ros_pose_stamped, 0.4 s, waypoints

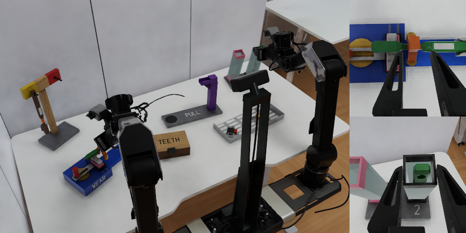R 476 -432 182, 93 -22 -28, -23 -97 -1, 38. L 327 325 134, 66 25 -71, 36 -93 0, 33. Camera -504 504 922, 68 -36 -65, -48 -88 -1
right_pose: {position: {x: 0.4763, y: -0.4316, z: 0.1815}, orientation: {x: 0.795, y: -0.094, z: 0.595, w: 0.065}}
right_gripper: {position: 0.0382}
left_pose: {position: {x: 0.3269, y: 0.3254, z: 0.1345}, orientation: {x: -0.909, y: -0.168, z: -0.374, w: 0.069}}
left_gripper: {position: 0.0327}

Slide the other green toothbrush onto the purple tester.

right_pose: {position: {x: 0.4803, y: -0.4330, z: 0.1807}, orientation: {x: 0.797, y: -0.095, z: 0.593, w: 0.064}}
right_gripper: {position: 0.0041}
left_pose: {position: {x: 0.3265, y: 0.3256, z: 0.1353}, orientation: {x: -0.909, y: -0.169, z: -0.375, w: 0.069}}
left_gripper: {position: 0.0337}
